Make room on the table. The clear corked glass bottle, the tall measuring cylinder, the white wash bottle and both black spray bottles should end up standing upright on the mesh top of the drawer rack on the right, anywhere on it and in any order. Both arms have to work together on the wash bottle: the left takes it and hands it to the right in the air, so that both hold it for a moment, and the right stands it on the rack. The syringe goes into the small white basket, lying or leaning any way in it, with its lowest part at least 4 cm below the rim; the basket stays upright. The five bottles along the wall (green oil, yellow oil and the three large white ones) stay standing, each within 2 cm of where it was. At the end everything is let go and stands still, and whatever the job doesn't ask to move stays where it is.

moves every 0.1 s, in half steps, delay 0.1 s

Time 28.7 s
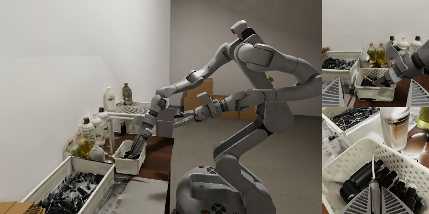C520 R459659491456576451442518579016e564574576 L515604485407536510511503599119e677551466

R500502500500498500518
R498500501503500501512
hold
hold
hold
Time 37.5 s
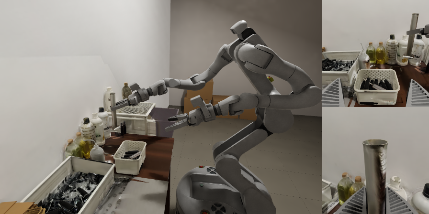C520 R422606545410534474473500596033e573586607 L504609483408536513515503599119e667565461

R504474566502502499500 L431520490501508502495
R505476568 L431520490501506502495
R506478565502502499500 L431520490501506502495
R505480568 L431520490501506502500
R507482567500502500500 L433520489500506500500
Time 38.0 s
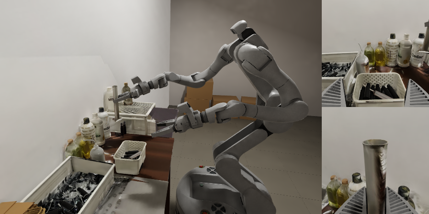C520 R422599562409535476475500597033e575585617 L488616480408535519521502598112e651579456

R506482570500504500500 L432520487500506500500
R508488569 L432520487501508502500
R508490569 L431520485501508502500
R507492571503502501500 L431516485499506503495
R507492571 L429514486499506503495
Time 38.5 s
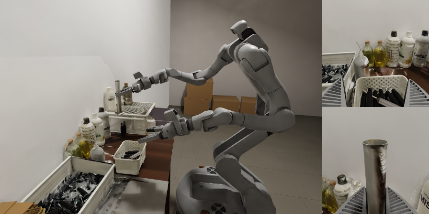C520 R423595580409535479478500597033e578584626 L472622477410536525527501596109e635586450

R508494569502502499500 L430516488501506502500
R509494570 L430516488501506502500
R509498570502502499500 L430516488501506502500
R510502572 L430516488499506503500
R509500570500504500500 L429516486499506503495
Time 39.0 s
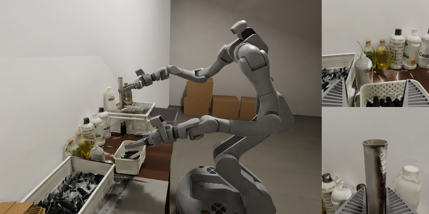C520 R425593597408535480479500598033e582581635 L457629475411535530532500595107e618589447

R508502573 L430516484499506503495
R507504571 L429514482498506501495
R506504570 L432512484498506501500
R504502546500502500500 L454504486
R505510534 L460504485499502503500
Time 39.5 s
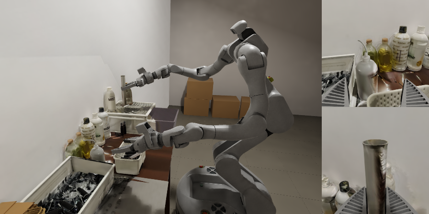C520 R427593613408535482481500598033e587579641 L443633472413535535537500593100e602589444

R505516529 L462508489
R504518532502502499500 L461506487498502501500
R502514529 L467502489
R501506518 L478498489
R499510510 L485498492499502503500
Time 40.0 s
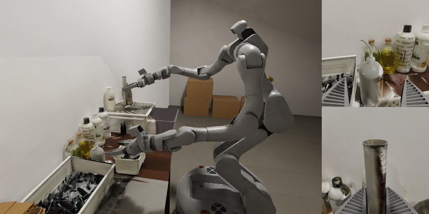C520 R428597618408536483482500598033e589579643 L436636471414535536539500592100e594589444

R498512505 L485502492
R501516502 L484502491
R502516499 L485500492
R501516497 L486500492
R501514497 L486500492498502501500
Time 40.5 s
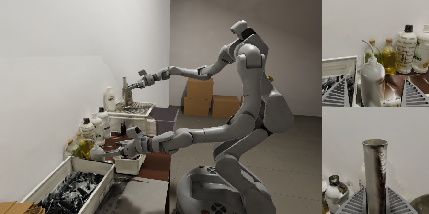C520 R427599620408535484483500598033e590579643 L433637471414534538540500592100e591588444

R501514497 L486500492
R501512497 L488498491
R501508497 L492496493
R501506497 L494496494
R501504497 L497498495
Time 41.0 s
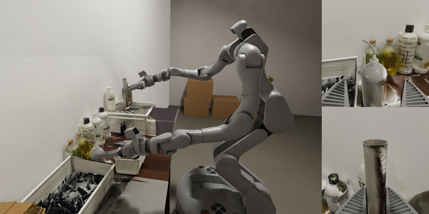C520 R427601620408535484483500598033e590580642 L432637470414534538541500591100e589587444

R501504497 L497500495
L497500495
L497498495
L498498496
hold
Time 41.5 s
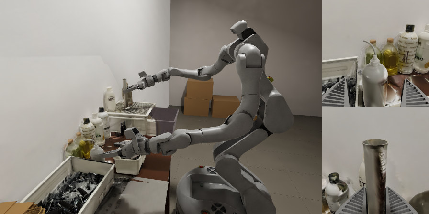C520 R427601620408535483482500598033e590580642 L431637470414534538541501591100e588587444

hold
hold
R500500500500500500530 L485504506
R500500500500500500530 L473510513
R500500500500500500518 L460512515
L455514518
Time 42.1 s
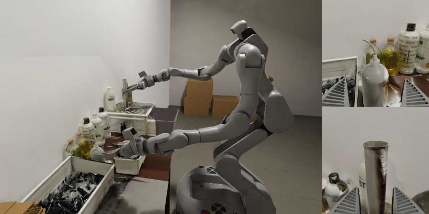C520 R427601620408535483482500598061e590580642 L427640472414534538541501591100e584587445

L455512518
L457510517
R513496502 L462508514
R528490505 L465506515
R544482510 L470506512
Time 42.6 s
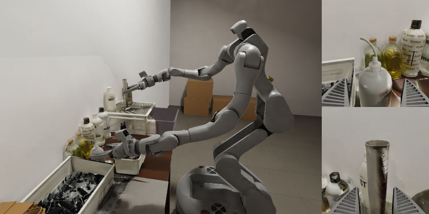C520 R430600620408535483482500598061e593579644 L418643476414534538541501591100e573585449

R554484512 L474506512
R553474510500500500513 L480504509
R546462509500500500513 L482504510
R532462505501500497513 L487502505
R520468503501500497507 L491502505
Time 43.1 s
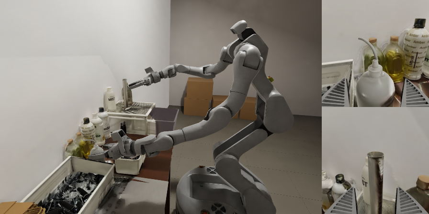C520 R440592622408535483482500598075e601577649 L413644478414534538541501591100e567583451

R510480501 L495502503502500499460
R504492503 L499502503502500499460
L501500502500500500478
L501500502500500500492
L501502502500500500492
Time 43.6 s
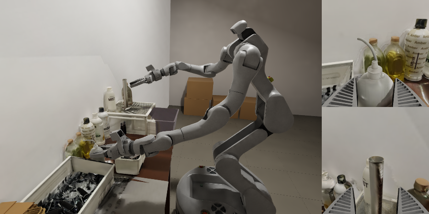C520 R441589622408535483482500598078e601576651 L412644478414534538541501591067e566583451

L501502502500500500492
L504484503
L506464503
L508450502
L510450501
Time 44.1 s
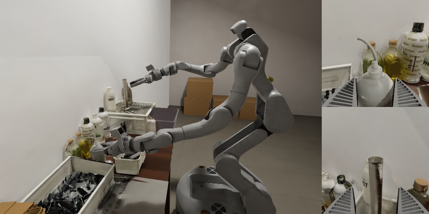C520 R441589622408535483482500598078e601576651 L413639479414534538541501591067e569584451

L508456502
L506464499
L504470500
L503482496
L501486497
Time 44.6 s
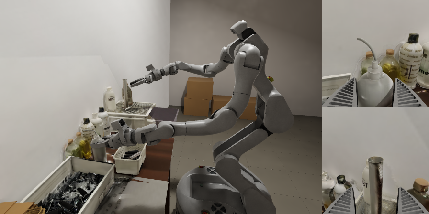C520 R442589622408535483482500598078e601576651 L415631480414534538541501591067e573585449

L501484497
L502482499
L503484496
L503486496
L501486497
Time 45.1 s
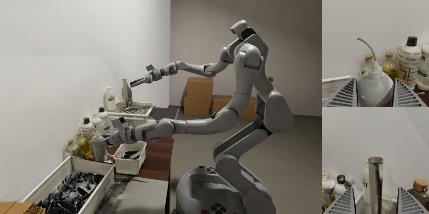C520 R442589622408535483482500598078e601576651 L415628480414534538541501591067e574585448

L501486497
L501488497
L501492497
L500496496
L498496496
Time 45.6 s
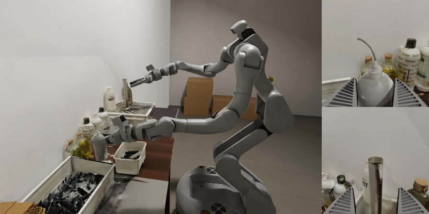C520 R442589622408535483482500598078e601576651 L416626481414534538541501591067e574585448

L498496496
L498496496
L498498496
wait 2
L505492513500502500505
L512486530500504500500
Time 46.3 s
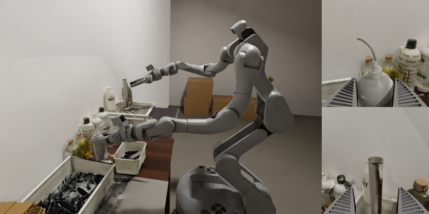C520 R442589622408535483482500598078e601576651 L416626481414534538541501591067e575585448

L520480549500508500500
L524482562501510497500
L527480567501512497500
L528478569500512500500
R507504483500496500500 L529480566500512500500
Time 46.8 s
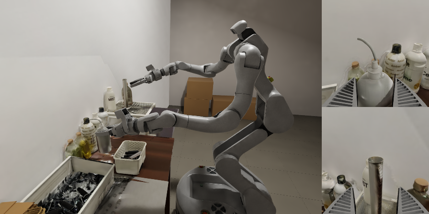C520 R442589622408535483482500598078e602576651 L420619493417534544547501588067e577586448

R513508466500492500500 L530480568500512500500
R521516446500488500505 L529480566500510500500
R525520437500484500505 L530480568500510500500
R528522430500484500506 L531480565500512500500
R527520433502484499500 L531480565500512500500
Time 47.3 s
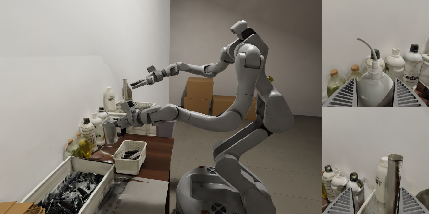C520 R446591610410534474473500596084e603576651 L427614508421534551555501584067e578587449

R528522430502482499505 L531480565500510500500
R526520434500484500500 L533480564502510499500
R527520433500484500500 L533480564502512499500
R529520432500484500500 L533482564499512498500
R526518431500484500505 L535480565500512500500
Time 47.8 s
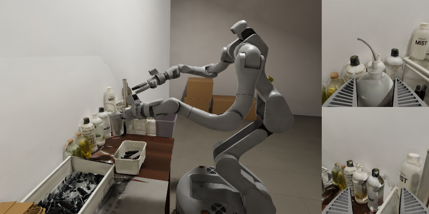C520 R452595593414535462459500591088e605577651 L434609523426535558562500579067e578588450

R526518431500482500505 L533476564500510500500
R526514431500482500506 L534478563500510500500
R525510432501484502500 L534480563500510500500
R525510432501484502505 L533478562501510502500
R522510436498484501500 L532478560500510500500
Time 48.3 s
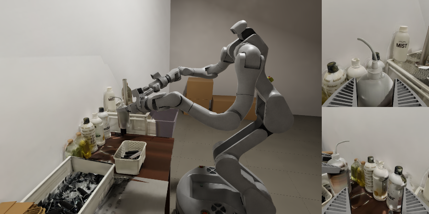C520 R459600577421536450447500585096e605578650 L442604537431534564568501573067e578589452

R514504458498490501500 L522486540500508500500
R510504465501492502500 L518486533500506500500
R512506464501490502500 L521488534500506500500
R511504462500490500500 L519486535501506502500
R509504470500494500500 L515488528
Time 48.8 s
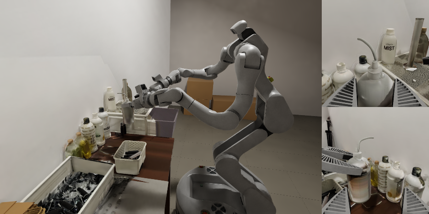C520 R463601567425535443440500580097e605579648 L447601546434535567572500570067e577589453

R507504483 L510492519500504500500
R508504485500496500505 L511496517
R506506485500496500505 L510496518
R505506484 L510496519500504500500
R504504486501496502500 L509494516
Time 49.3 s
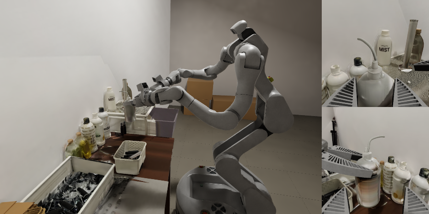C520 R464602564427535441438501578101e604580648 L448600549436535568573500569067e576589454

R504504486 L508494514
R504504486 L509496516
R504504486500496500500 L509496516501504502500
R503502489 L507496512
R500500496 L505496509
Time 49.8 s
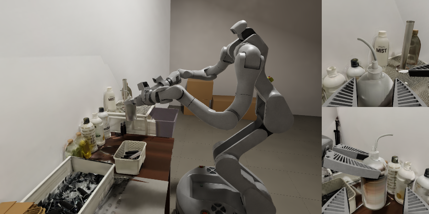C520 R465602561428535440436500577101e604580647 L449599551436534569574501567067e576589454

L506500506
L506500506
R501504497 L506502506
L504500507
L503500505
hold
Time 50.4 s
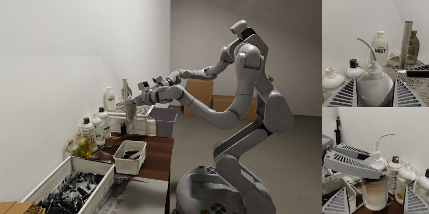C520 R465602561429535440435500576101e603581646 L450599551437534569574501567067e576589454

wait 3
R488506491
R478510480
R465512469
R459516466
R470508478
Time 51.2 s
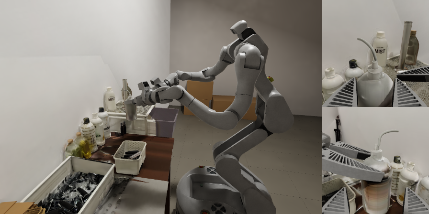C520 R460606555429535440435500576101e598583642 L450599552437534570574501567067e576589454

R474506482
R476512481
R475508479
R480504484
R487502489
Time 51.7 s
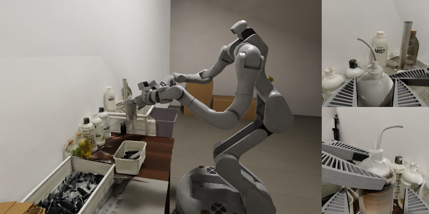C520 R454608551429535440435500576101e593585637 L450599552437534570574501567067e576589454

R491502491
R489502492
R491504491
R492502493
R492502493
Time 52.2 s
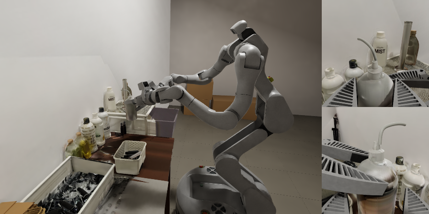C520 R452609549429535440435500576101e590586635 L450599552437534570574501567067e576589454

R492502493
R493502495
R496500497500500500464
R497500499500500500464
R500500500500500500482
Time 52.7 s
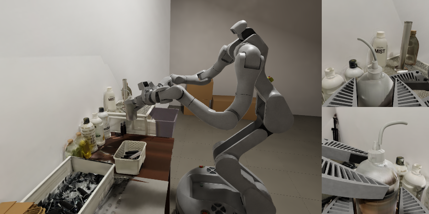C520 R450610548428535440436500576073e589586634 L450599552437534570574501567067e576589454

R502500499500500500492
R502500499500500500492
R502500499500500500492
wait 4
R500500500500500500505 L500502500500500500534
R500502500 L500502500500500500534
R500502500 L500500500500500500521
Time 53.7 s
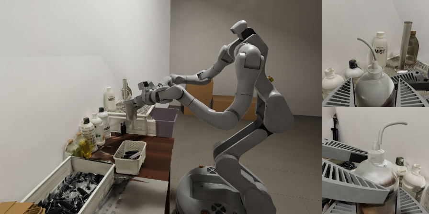C520 R450610548428535440436500576073e589586634 L450599552437534570574501567097e576589454

hold
hold
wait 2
L511494487
L523488476
R502500520500502500500 L535484460
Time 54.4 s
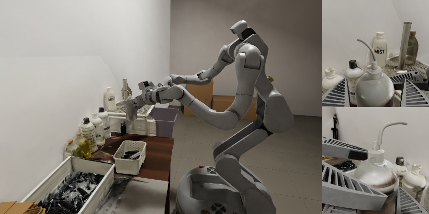C520 R450610548428535440436500576073e590586635 L452597550437534570574501567099e577589453

R505498538500504500500 L543482454
R507494560500508500500 L531504469498500496495
R509494568498508501500 L518526490494500494495
R509496575500508500500 L496540514494500494489
R511498574499508498500 L476546527495500496491
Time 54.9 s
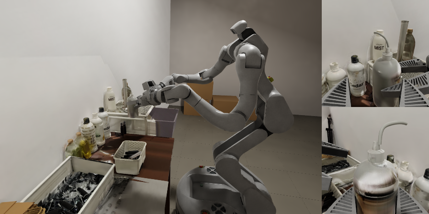C520 R452609562425535444440500580073e596584640 L458600545438537569575500566090e581589450

R511496574500508500500 L463548529496498497489
R512498573500508500500 L464544531495498498493
R512500573500508500500 L465546532495498498489
R511500571499508498500 L464544531496498497493
R510500572499508498500 L465546528496500497490
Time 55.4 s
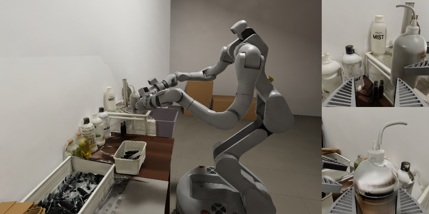C520 R454609580421535449446500584073e603581647 L451613554440542567574500567070e574589456

R510498572500508500500 L465546528495500498493
R511500574500508500500 L467548527495498498489
R509502575500508500500 L468548529496498497493
R509502575499508498500 L470550528496500497489
R509502575499508498500 L470550528496500497493
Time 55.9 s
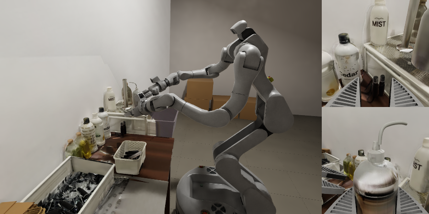C520 R456608597418535454451500587073e610576652 L444627562441547566575500566051e567588462

R509502575500508500500 L471552527495498498490
R509502575500508500500 L471552527494498497494
R509502575500508500500 L473554526495500496489
R507502576500508500500 L472552524496500497493
R506502574499508498500 L477544521497498499492
